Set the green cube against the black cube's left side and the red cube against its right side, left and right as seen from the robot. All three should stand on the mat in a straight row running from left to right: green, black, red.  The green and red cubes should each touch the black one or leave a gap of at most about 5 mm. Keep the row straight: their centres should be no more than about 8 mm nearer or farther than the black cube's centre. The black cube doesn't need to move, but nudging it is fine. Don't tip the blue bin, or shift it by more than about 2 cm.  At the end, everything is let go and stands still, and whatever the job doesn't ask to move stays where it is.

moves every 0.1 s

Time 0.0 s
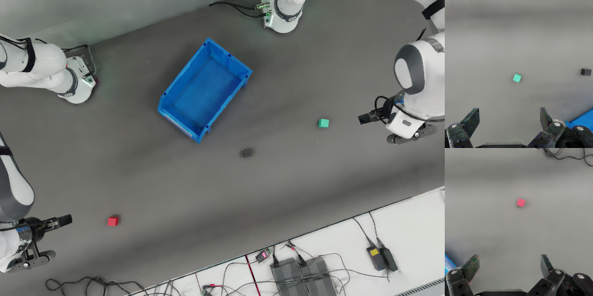C587 R370740202504600502404504472086e332686314 L624737289500600501405501469085e583685399

R500512495497493499500 L500513502500502500500
R500524490495486499500 L500526504500505500500
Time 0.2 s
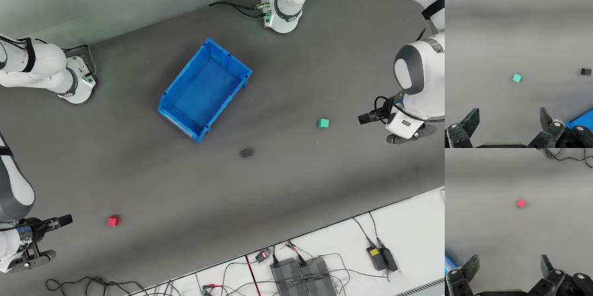C587 R370741201504600501405504469086e332686314 L624738289500600501405501469085e583685399

R499537486493483498492 L499539505500506500492
R498544486493483498492 L499546508499507500492
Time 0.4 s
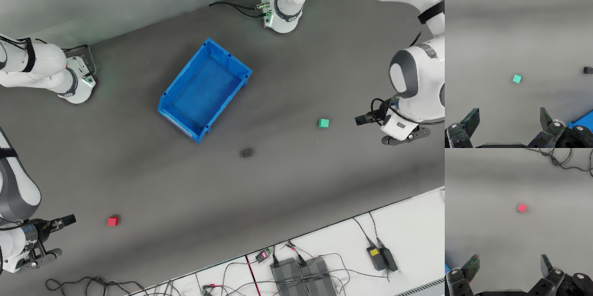C587 R371747199505600499408504460081e332686314 L624745288500600502404501472081e583685399

R496545488493485498493 L498546511499506500493
R496545490494485497500 L498544513499506500500
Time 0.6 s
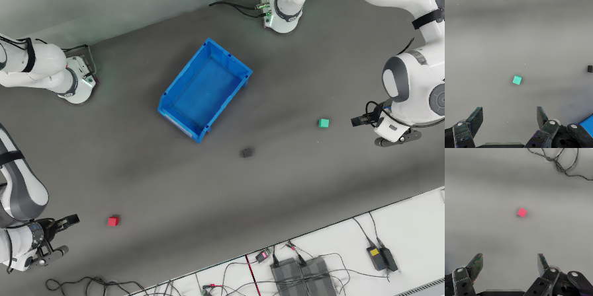C587 R371755196506600496412503453078e332686314 L624753288500600503403500475077e583685399

R496543491494485497500 L498542515498506500500
R498541491494485496500 L498539516498506500500
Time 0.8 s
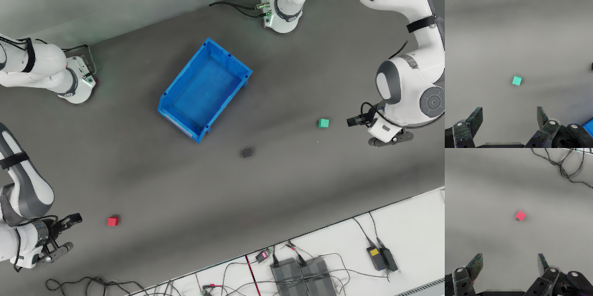C587 R370762194506600494416502446078e331686314 L624760289500600503402500478077e583685400

R499542491494485495493 L498539516498506500492
R501543490494485494493 L498540516498506500492
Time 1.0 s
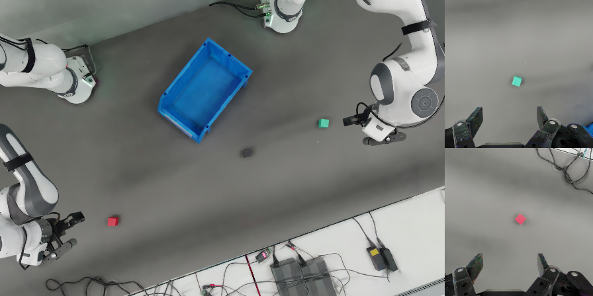C587 R370768193509599492421502439074e331686314 L623767290500600503402500481073e583685400

R501543490495485494493 L499539515498506500492
R501544489495485494500 L500540515498506500500
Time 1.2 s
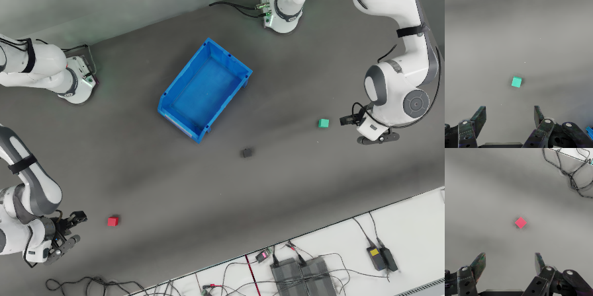C587 R370775192512599490426502433071e331686313 L623775291500600503401500484069e583685400

R501545488495485494500 L500540514498506500500
R501544488495486495500 L501540513498506500500
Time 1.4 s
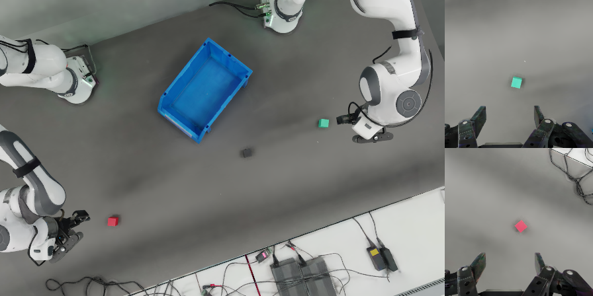C587 R370782190515598489432502427071e332687311 L623781292500600502401500486069e583685400

R501544488495486495500 L501541511498506500500
R501544488495485494500 L501542510498506500500
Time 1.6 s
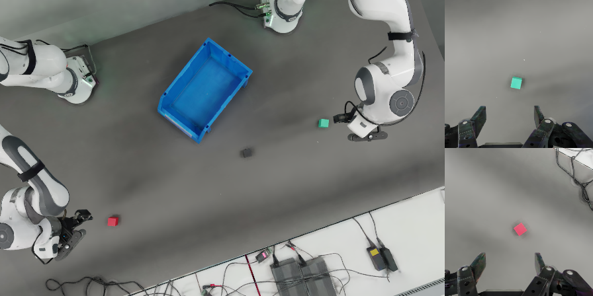C587 R370789189517598488438502422071e332688308 L622788293500600502401500489069e583685400

R501543488495485494500 L502543508498506500500
R501544488495485494500 L503545506499506500500
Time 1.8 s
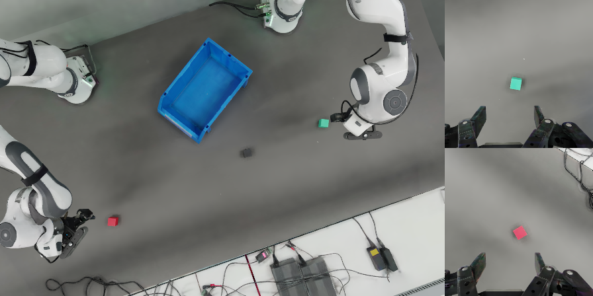C587 R370796187521597488445502417071e332690305 L622795295500600501400500492069e583685399

R501544488496486494500 L503546505499506500500
R503544488496486494500 L503546504499506500500
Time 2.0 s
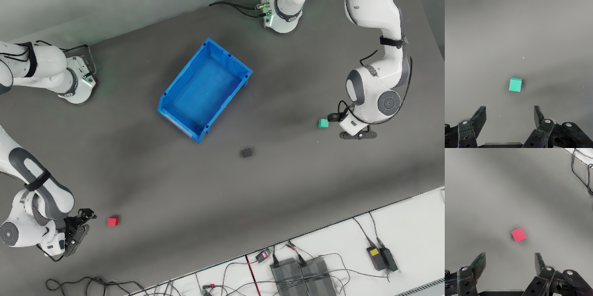C587 R369804186524596489451502413071e333691301 L622802295500600501400500495069e584686397

R504544488496486494500 L504547503499506500500
R504545487496485494500 L504547503499506500500
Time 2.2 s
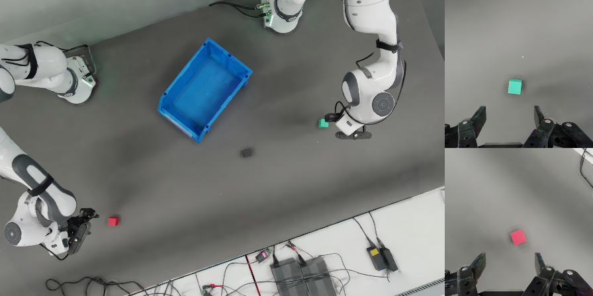C587 R369811185527596489458502409071e333694297 L622809296500600501400500498069e585687395

R504544487496485494500 L504546503499505500500
R504539486496486494500 L504542503499505500500
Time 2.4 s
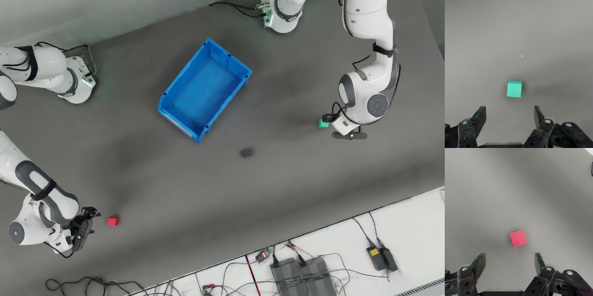C587 R369818185530595491466502406071e333696293 L622816296500600501400500500069e586688392

R505533485497487494500 L504536503499505500500
R506525484497489494500 L504528502499505500500
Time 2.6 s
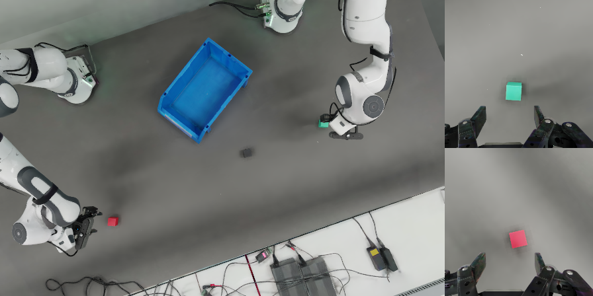C587 R369824184532594493473502404071e332699289 L622822297500600501400500503069e587690389

R506519484497491494500 L504522502499504500500
R507513486497494495500 L504515501499503500500
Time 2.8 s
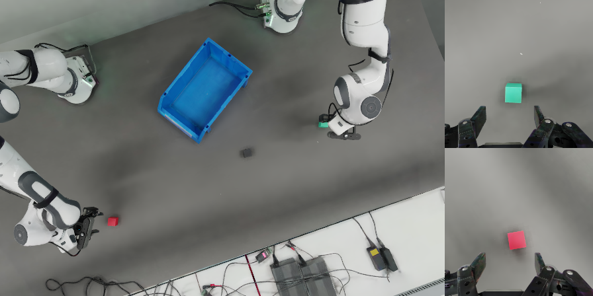C587 R369828183534594494478502403071e332701286 L622826297500600502400500504069e588691387

R506510488498494495500 L503512501499503500500
R507507489498493495500 L503510501499503500500
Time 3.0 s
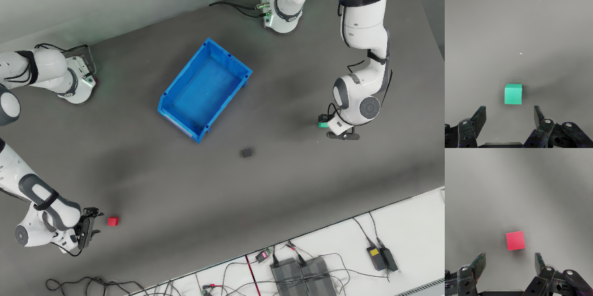C587 R369830183536593494481501402071e331702284 L622828297500600502400500505069e588691386

R507506490498493495500 L503510501499504500500
R506506491498493495500 L503510501499504500500
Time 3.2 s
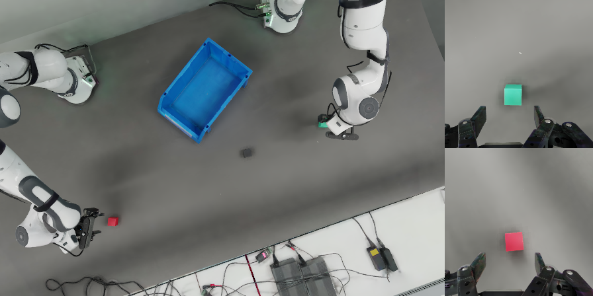C587 R369831182537593495484500401071e331703283 L622829297500600502400500507069e589692386

R506507492499493494500 L503510501499503500500
R506507493500493494500 L503510501499503500500
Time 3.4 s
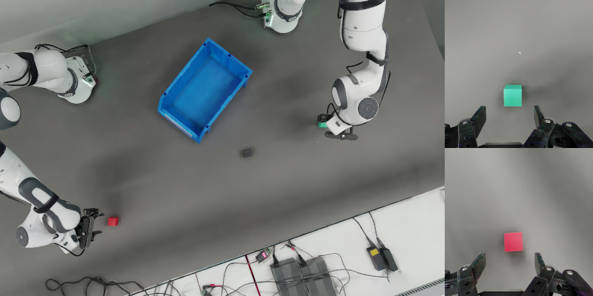C587 R369833182538592495488500401071e330705282 L622830297500600502400500508069e589692385

R506504493500495495500 L503508501499503500500
R506501493500497496500 L503505501
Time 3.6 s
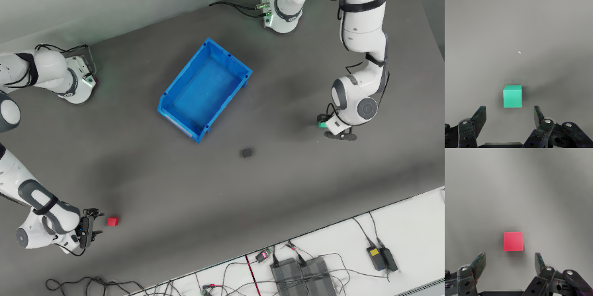C587 R368834181539592496490500400071e329706280 L622832297500600502400500509069e589693384

R507498494500498496500 L503503501
R508496496500499496500 L503501500
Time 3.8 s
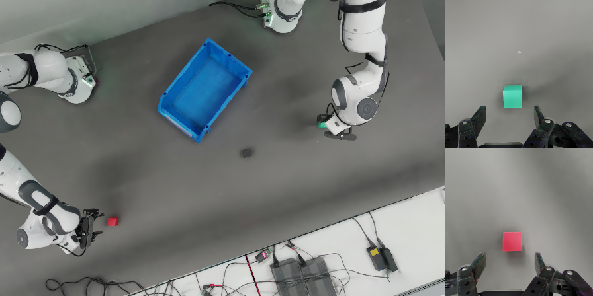C587 R368834181539592496491500400071e329706280 L622832297500600502400500510069e589693384

R507495496500499496500 L503500500
R506496496500499496500 L503500500
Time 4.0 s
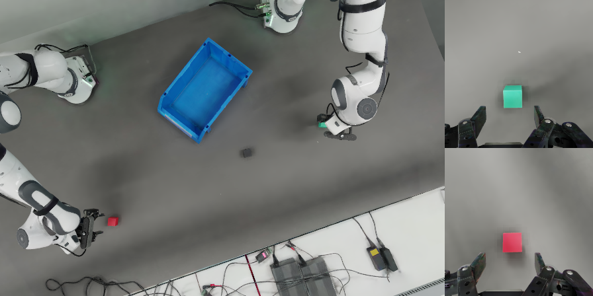C587 R369834181539592496491500400071e329706280 L622832297500600502400500510069e589693384

R506496496500500496500 L503500500
R506496496500500497500 L503500500
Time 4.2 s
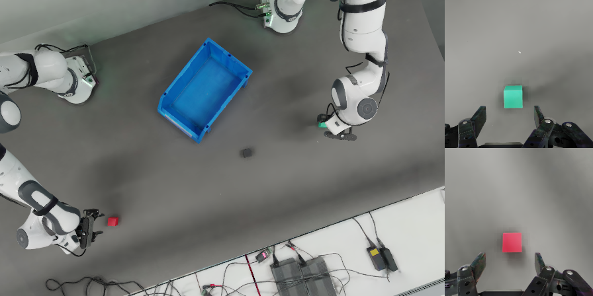C587 R369834181539592496491500400071e329706280 L622832297500600501401500510069e589693384

R506496497500500497500
R506496497500500497500
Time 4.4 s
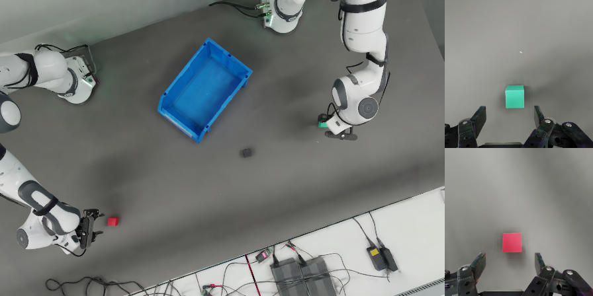C587 R369834181539592496491500400071e329706280 L623832297500600501401500510069e590693384

R505496497500500497500
R505496497500500497500
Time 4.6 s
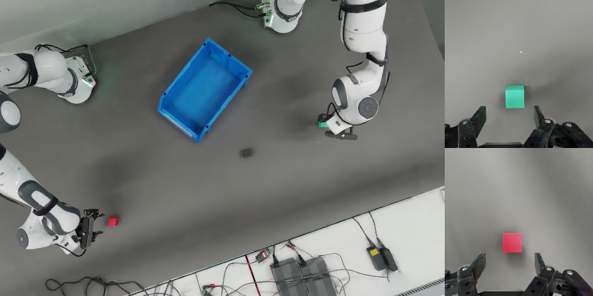C587 R369834181539592496491500400071e329706280 L623832297500600501401500511069e590693384

R505496497500500497500
R505496497500500497500
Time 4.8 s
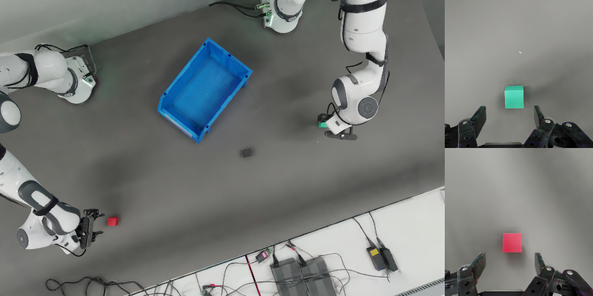C587 R369834181539592496491500400071e329706280 L623832297500600501401500511069e590693384

R505496497500500497500
R504497497
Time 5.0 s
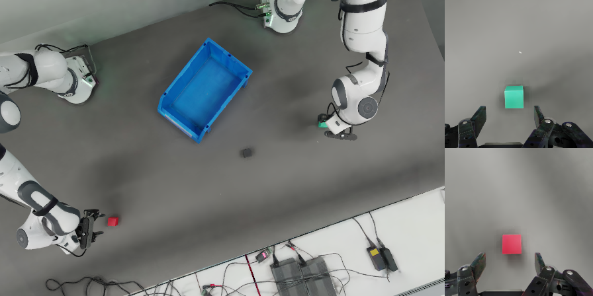C587 R370834181540591496491500400071e329706280 L622832297500600501401500511069e590693384

R503498497
R502499498
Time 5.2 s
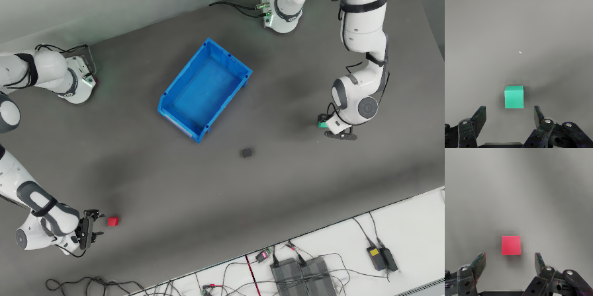C587 R370833180541591496491500400071e329706280 L623832297500600501401500511069e590693384

hold
hold
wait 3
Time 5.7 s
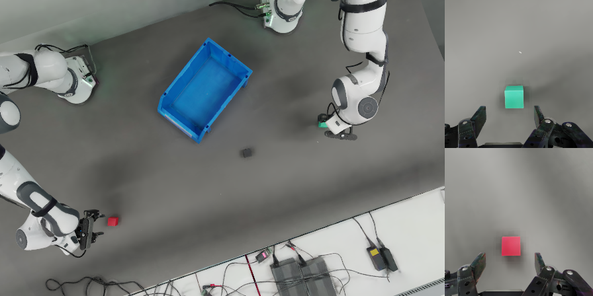C587 R370833180542591496491500400071e329706280 L623832297500600501401500511069e590693384

hold
hold
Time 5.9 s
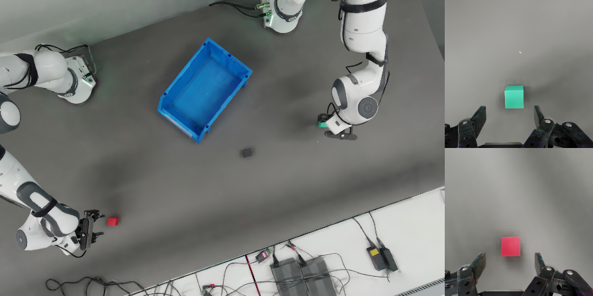C587 R370833180542591496491500400071e329706280 L623832297500600501401500511069e590693384

hold
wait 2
R504510502 L500511501
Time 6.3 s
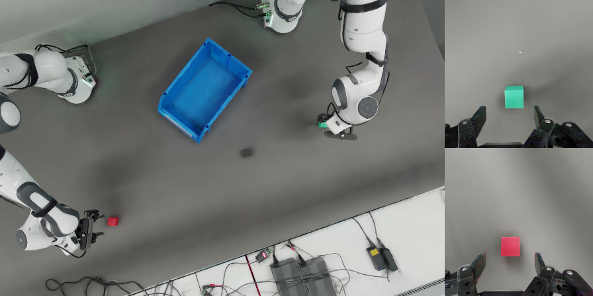C587 R370833180542591496491500400071e329707279 L623832297500600501401500511069e590693384

R507520504 L499523501
R506520503 L499523501
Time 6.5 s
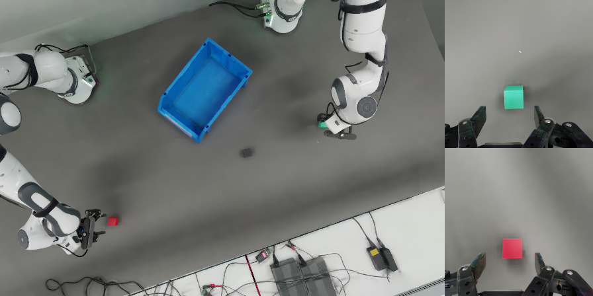C587 R372835181543590498492501400071e329707279 L622834298500600500401500511069e590693384

R507523501 L500528500
R506522499 L500528498
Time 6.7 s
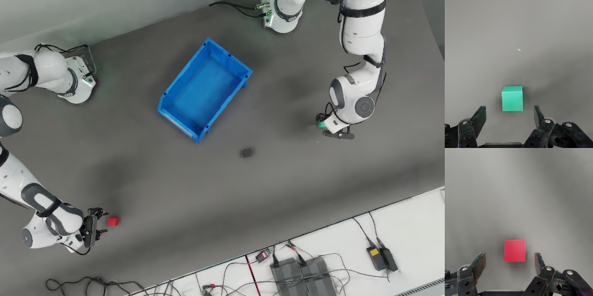C587 R373839182543590498492502400071e329709277 L622837298500600500401500511069e591694382

R507520497498500501500 L501527497
R505516496 L501523497
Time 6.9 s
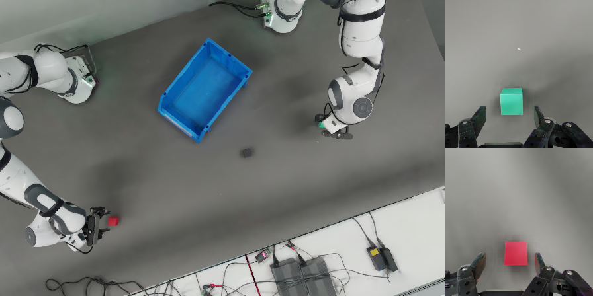C587 R374842182543590499493502400071e329710276 L622841299500600500401500511069e591696380

R505513495 L501520496
R504511495 L501517496
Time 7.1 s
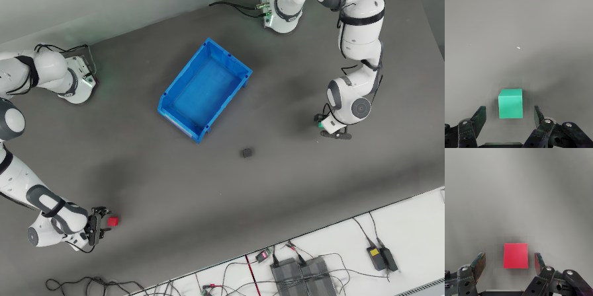C587 R374844182543590499493502400071e330711275 L622843299500600501401500511069e592697379

R504510495 L501515496
R503509496 L502513495
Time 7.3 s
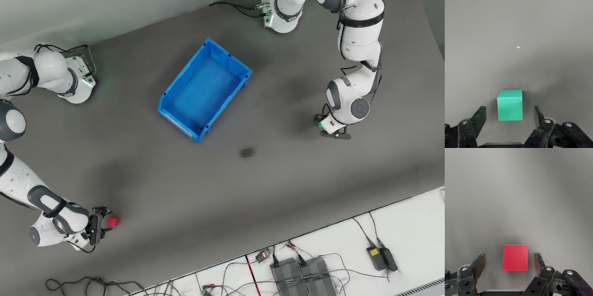C587 R375845182543590499493502400071e330712274 L622845299500600501401500511069e592697378

R503509496 L502513495
R503509496 L502513495
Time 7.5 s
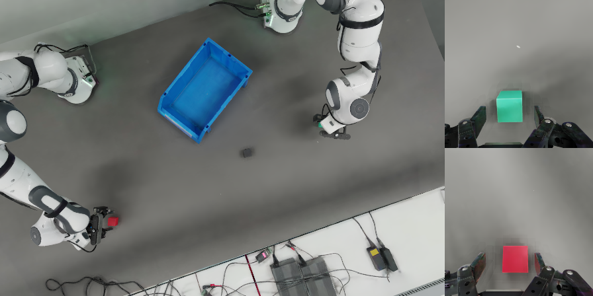C587 R375846182543590499493502400071e330713274 L622846299500600500401500511069e592698377

R503508496 L502513495
R502507495 L502512495
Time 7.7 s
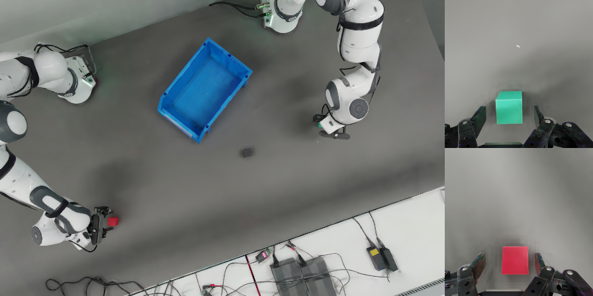C587 R376847182543590499493502400071e330713273 L622847299500600500401500511069e593698377

R502505495 L502510494
R501504496 L502508494
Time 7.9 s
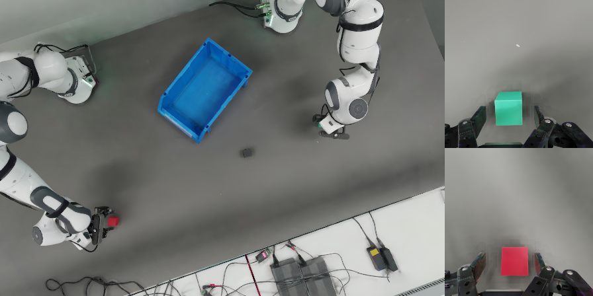C587 R376847182543590499493502400071e330714273 L622848299500600501401500511069e593699376

R501503496498500502460 L502507494500500500460
R501502496498500502460 L502506494500500500460
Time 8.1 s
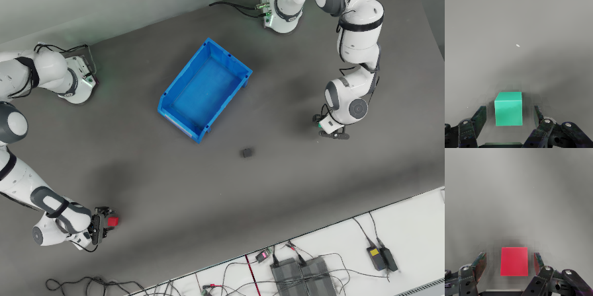C587 R376847182543590499493502400061e330714273 L622848299500600500401500511061e593699376

R501502497498501502460 L502506494500500500460
R501502497498501502460 L502506494500500500460
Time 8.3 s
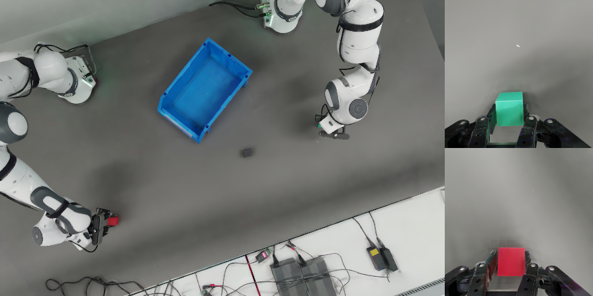C587 R376847182543590499493502400037e330714273 L622848299500600500401500511036e593699376

R501503498498501502461 L502506494500500500463
R501503498498501502466 L502506495500500500464
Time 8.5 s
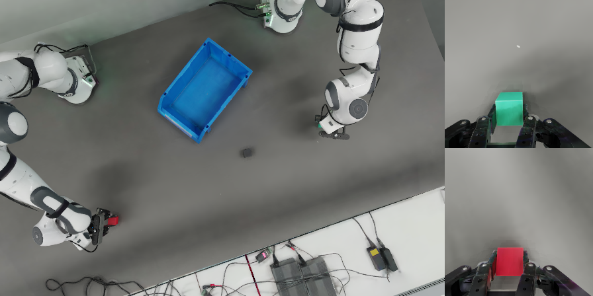C587 R376847182543590499493502400035e330714273 L622848299500600500401500511035e593699376

R501503498498501502466 L502506495500500500465
R501503498498501502466 L501506496500500501465
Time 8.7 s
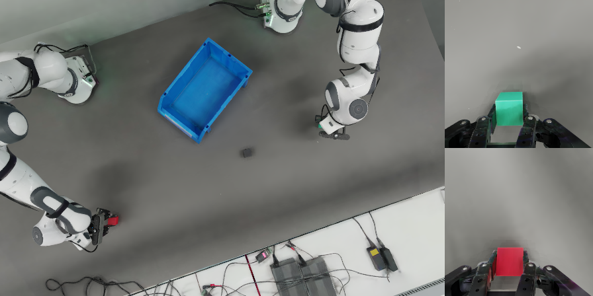C587 R376847182543590499493502400035e330714273 L622848298500600500401500511035e593699376

R501503498 L501506497
R500503498 L501506497
